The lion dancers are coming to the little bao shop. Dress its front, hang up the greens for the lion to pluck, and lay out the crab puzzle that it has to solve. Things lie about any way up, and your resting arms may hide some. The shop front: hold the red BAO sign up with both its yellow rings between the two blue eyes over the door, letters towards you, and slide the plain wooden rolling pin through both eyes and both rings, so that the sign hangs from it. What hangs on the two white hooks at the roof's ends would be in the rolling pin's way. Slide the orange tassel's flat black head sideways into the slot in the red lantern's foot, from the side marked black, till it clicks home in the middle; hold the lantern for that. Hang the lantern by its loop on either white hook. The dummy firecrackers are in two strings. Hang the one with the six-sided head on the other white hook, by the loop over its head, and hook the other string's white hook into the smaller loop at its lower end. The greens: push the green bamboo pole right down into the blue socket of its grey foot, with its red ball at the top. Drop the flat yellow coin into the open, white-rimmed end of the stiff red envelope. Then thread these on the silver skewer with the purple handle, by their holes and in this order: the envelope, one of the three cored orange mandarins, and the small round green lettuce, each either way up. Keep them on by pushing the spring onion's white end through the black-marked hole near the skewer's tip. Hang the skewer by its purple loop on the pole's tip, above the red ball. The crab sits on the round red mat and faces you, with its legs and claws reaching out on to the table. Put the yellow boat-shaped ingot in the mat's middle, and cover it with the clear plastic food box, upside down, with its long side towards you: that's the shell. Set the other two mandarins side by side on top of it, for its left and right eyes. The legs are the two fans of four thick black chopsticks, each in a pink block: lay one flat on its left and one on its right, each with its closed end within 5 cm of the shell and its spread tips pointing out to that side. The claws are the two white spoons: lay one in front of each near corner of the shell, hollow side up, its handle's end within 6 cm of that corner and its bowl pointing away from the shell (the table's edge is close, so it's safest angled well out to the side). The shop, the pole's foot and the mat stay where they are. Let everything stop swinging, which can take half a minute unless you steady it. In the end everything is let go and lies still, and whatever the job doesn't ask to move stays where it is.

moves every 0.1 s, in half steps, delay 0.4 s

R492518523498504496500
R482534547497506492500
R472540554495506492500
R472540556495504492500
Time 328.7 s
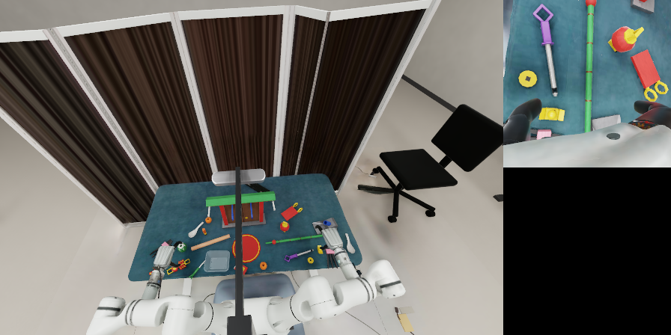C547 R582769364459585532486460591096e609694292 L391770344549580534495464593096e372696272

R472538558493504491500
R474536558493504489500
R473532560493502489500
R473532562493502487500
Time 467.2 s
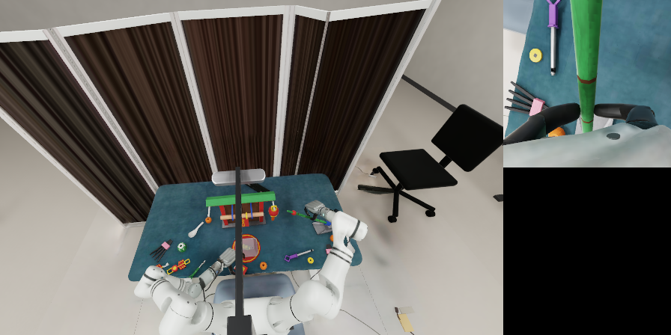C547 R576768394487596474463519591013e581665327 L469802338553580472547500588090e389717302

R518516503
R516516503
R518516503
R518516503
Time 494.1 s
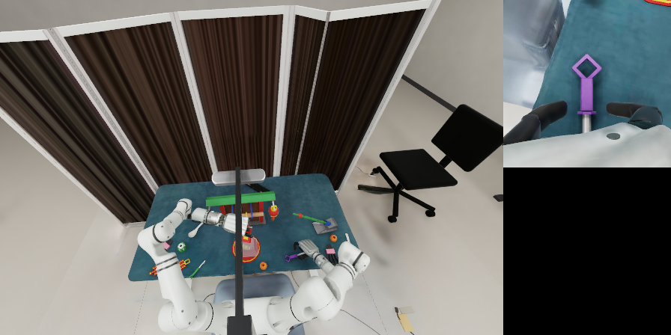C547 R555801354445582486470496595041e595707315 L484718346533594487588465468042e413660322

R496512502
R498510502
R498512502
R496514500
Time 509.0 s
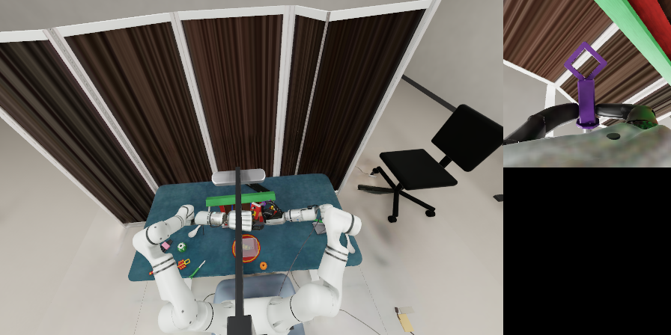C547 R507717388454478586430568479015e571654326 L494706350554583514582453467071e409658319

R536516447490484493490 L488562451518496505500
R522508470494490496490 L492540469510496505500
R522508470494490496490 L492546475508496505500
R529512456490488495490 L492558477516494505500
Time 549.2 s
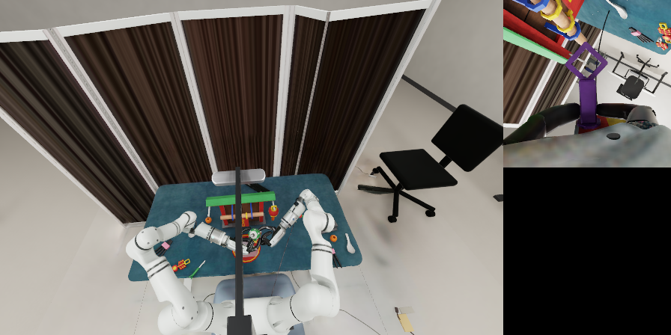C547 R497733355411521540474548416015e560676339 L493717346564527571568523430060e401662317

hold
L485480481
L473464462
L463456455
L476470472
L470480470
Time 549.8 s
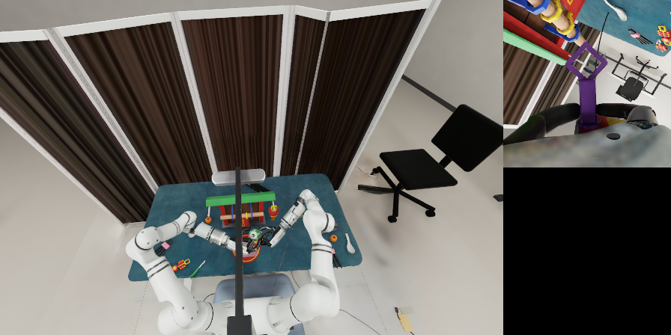C547 R497733355411521540474549417015e560676339 L493716345565527571567523430060e400661315

L459482459498498498500
L450480450
L464488469
L467510484486490493500
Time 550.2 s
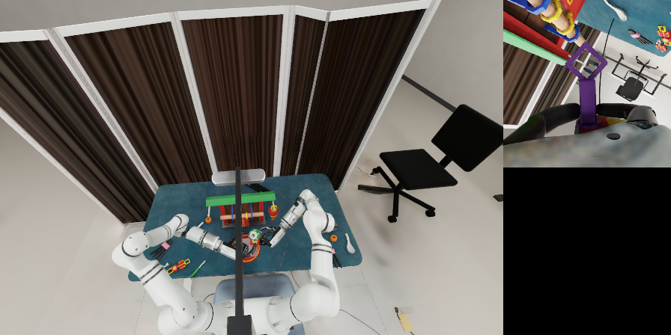C547 R497733355411521540474549417015e560676339 L487709337565527571567523429060e397654308

L461528489475482486500
L460538493469478484500
L466538499469476484500
L472536502469478484500
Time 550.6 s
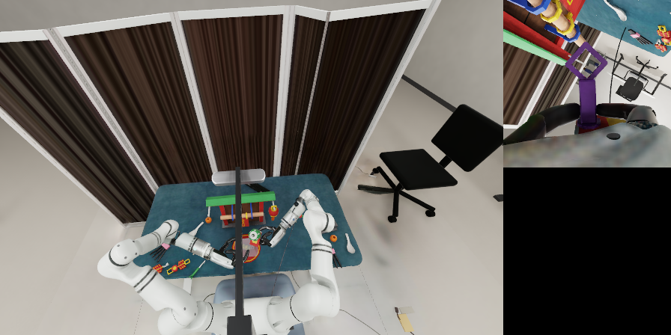C547 R497733355411521540474549417015e560676339 L479706329565527571568521430060e393651300

L476532502475482486500
L480526504481486489500
L488516503488492493500
L490512503490492493500
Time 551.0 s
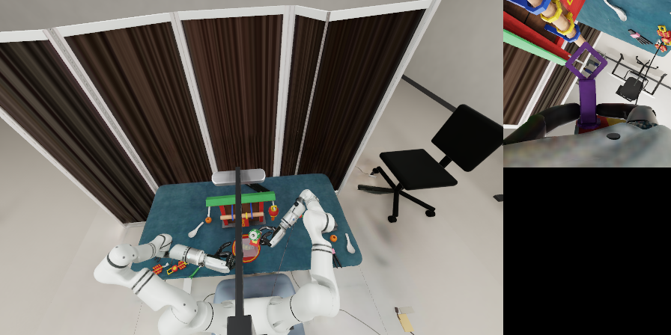C547 R497733355411521540474549417015e560676339 L472714328557536574580497440060e387659300

L490512503490492493500
L488514503490492495500
L490512503490492495500
L490512503492492495500
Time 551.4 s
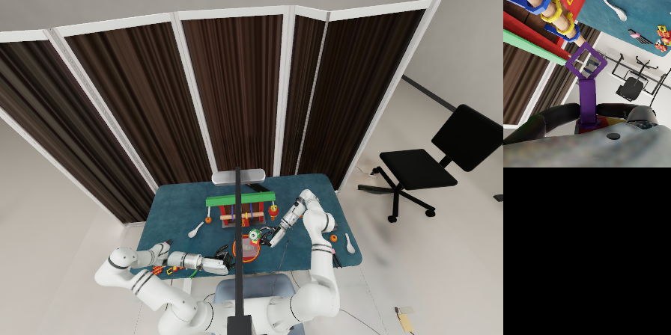C547 R497733355411521540474549417015e560676339 L469717328555540574583488445060e385664300

L490512503492494495500
L490512503492494495500
L494508504494496496500
Re510500499 L498504502
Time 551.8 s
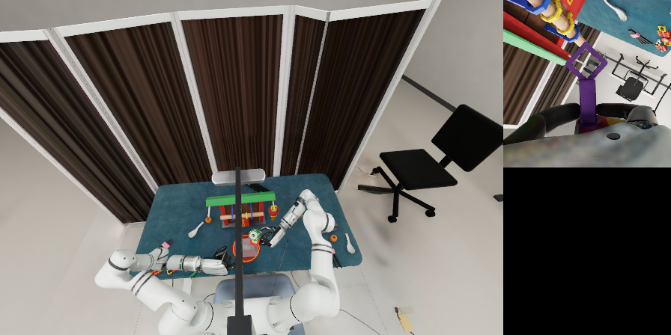C547 R497733355411521540474549417015e560676339 L467720328553542574585481450060e383668299

Re510500499
hold
hold
hold
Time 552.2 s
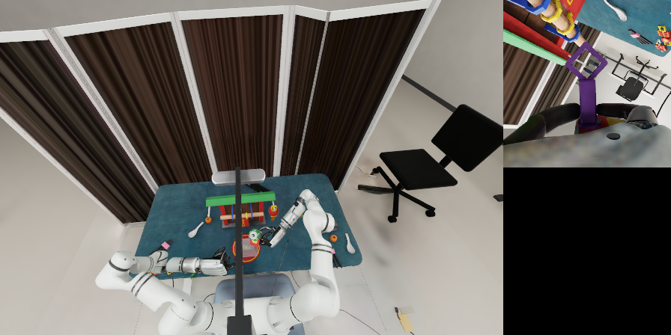C547 R497733355411522540474549416015e560676339 L466721328552544573585477453060e382670299

hold
L486518501488490493500
L474532502477482486500
L468540502471478482500
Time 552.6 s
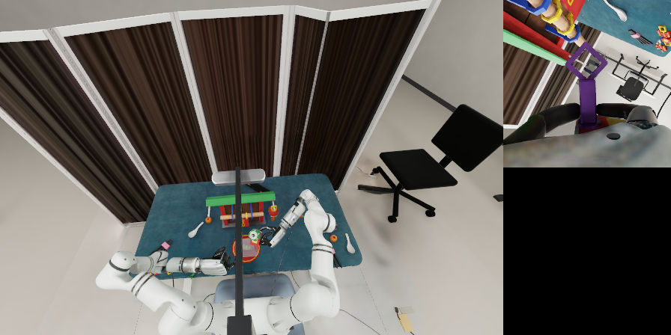C547 R497733355411521540474549417015e561677339 L466721328552544573585477453060e382671299

L470538502471478480500
R474502500490512503490 L470540502471478480500
R448504500479524508490 L470540502472478478500
R436502495473526510490 L470540502472478478500
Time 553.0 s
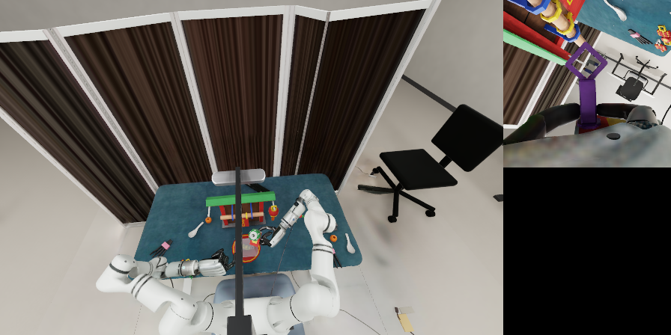C547 R497733355411521540474549417015e561677339 L463725328549548573587467463060e380677298

R440502492469526508490 L470538502474478478500
R445500488469524506490 L468538502474478478500
R447500486467524506490 L468538500474478478500
R451500484468522504490 L470538502476478478500
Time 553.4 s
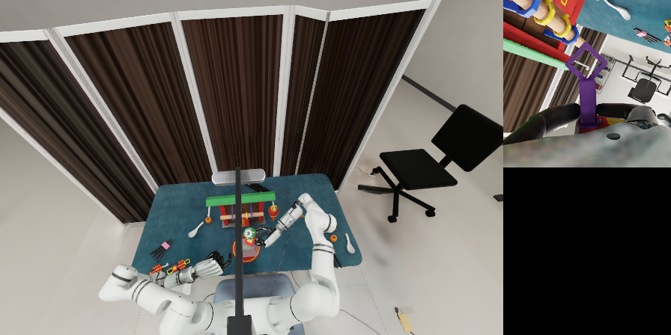C547 R490734355415523547464540416015e561676339 L456734329546556569585449485060e377689293

R453500478466520501490 L470538502476478478500
R456500473466518499490 L470540502476476478500
R458500471466516499490 L468540502476476478500
R462500465464514497490 L468540502476476478500
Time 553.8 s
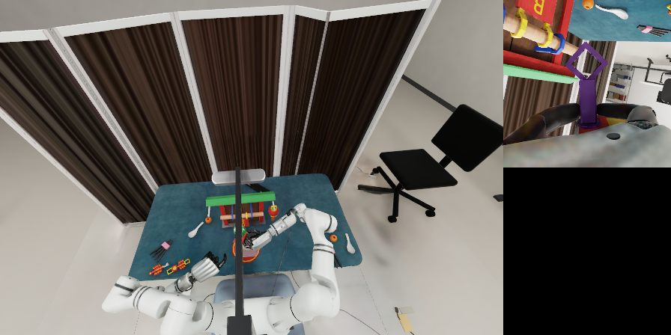C547 R479734353423531556447519417015e561676339 L450742329544562565576436509060e376700287

R465500459462514495490 L468538502476476478500
R468500451462512493490 L468538502478476476500
R470500448462510493490 L468540502478476476500
R474500442463506491490 L468540502478476476500
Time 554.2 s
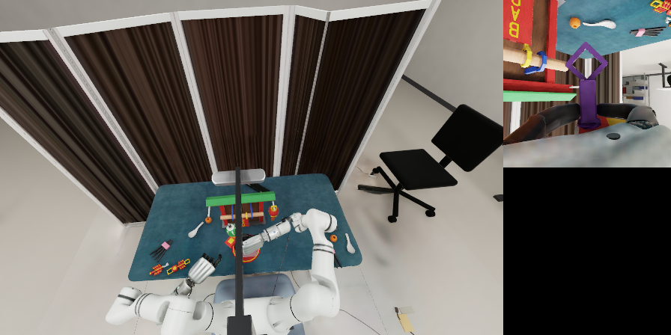C547 R471734349431546556437499423015e561675339 L444750329545566560562429532060e377710281

R479500436463504491490 L468540502478474478500
R483498431465504489490 L468540502480474478500
R486500425465502487490 L468540502480476478500
R492498451479500492490 L480524501489484487500
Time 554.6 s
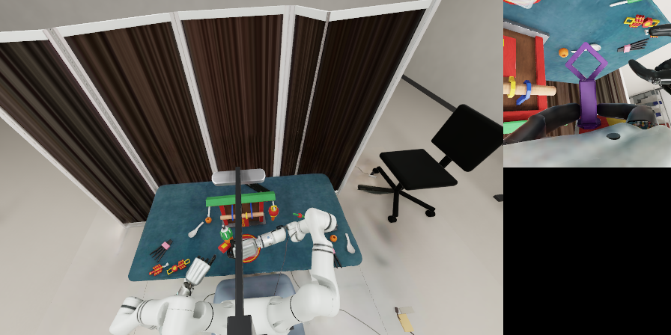C547 R465735339438563547430482431015e560672338 L438758329547568556543427553060e379717274

R496498452481498493490e504496498 L482522501489484487500e508512473
R498498440473500490490e504494498 L478528502485482483500
R498496444479498492490 L478526502489484487500
R498498472490498495490 L478526502487482485500
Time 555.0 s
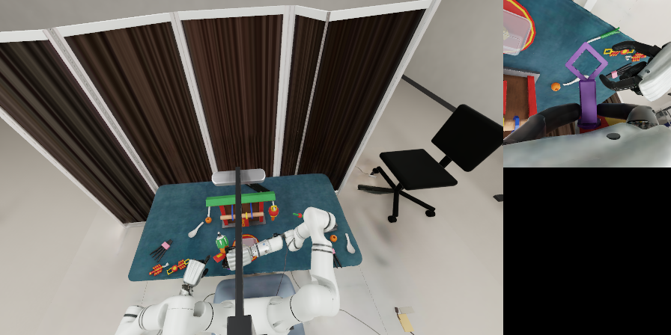C547 R462735326445577531426472438015e558670338 L432765329548569554522431569060e382722268

R498498494 L472534502484476479500
L468540504482472477500
L468540504482472477500
L468540502482472477500
